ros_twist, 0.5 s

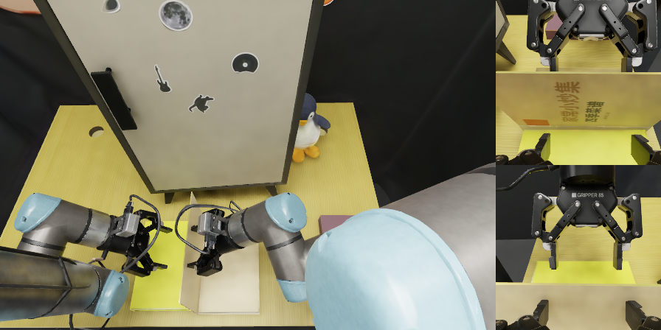R 313 143 172, -1 71 -71, 100 1 0, 85. L 315 207 158, 1 -64 -77, -100 -1 0, 87. Camera 83 -2 918, 53 1 -84, 1 -100 -1

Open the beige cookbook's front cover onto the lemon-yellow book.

right_twist: {linear: {x: 0.000, y: -0.030, z: 0.006}, angular: {x: 0.00, y: 0.00, z: 0.00}}
right_gripper: {position: 0.085}
left_twist: {linear: {x: 0.000, y: 0.044, z: -0.027}, angular: {x: 0.00, y: 0.00, z: 0.00}}
left_gripper: {position: 0.087}
